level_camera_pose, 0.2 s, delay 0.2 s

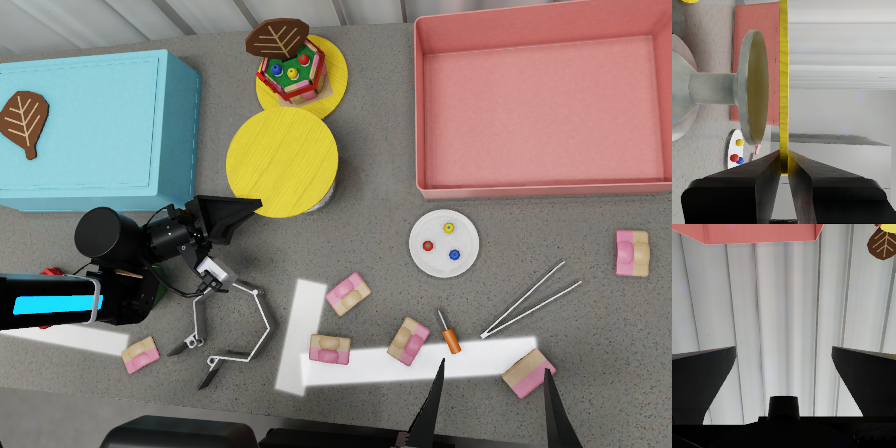R 45 449 -75, 7 9 99, -100 -2 7, 84. L -241 605 114, 94 7 32, 6 -100 3, 5. Camera 726, -20 97 14, 98 21 0
R511612231507509599400498507084 L440651278594507532506400503005

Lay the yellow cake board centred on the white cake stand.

L440653278594507532506400503000
